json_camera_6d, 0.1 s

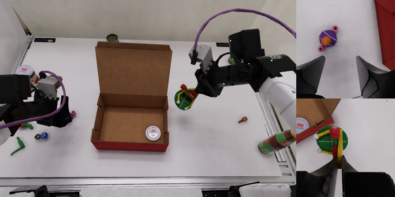R 166 -32 614, -59 5 81, 52 -75 42, 7. L -307 64 650, 21 -5 98, 96 18 -20, 62. Camera 702, 4 -51 -86
{"right": {"position": [0.166, -0.032, 0.614], "rotation": [-0.620, -0.665, -0.416, 0.515, -0.745, 0.423], "gripper": 0.007}, "left": {"position": [-0.307, 0.064, 0.650], "rotation": [0.162, -0.983, -0.089, 0.964, 0.177, -0.201], "gripper": 0.062}}

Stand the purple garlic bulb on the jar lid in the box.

{"right": {"position": [0.195, -0.024, 0.652], "rotation": [-0.729, -0.643, -0.236, 0.496, -0.733, 0.466], "gripper": 0.000}, "left": {"position": [-0.325, 0.056, 0.665], "rotation": [0.130, -0.982, -0.139, 0.990, 0.137, -0.042], "gripper": 0.062}}
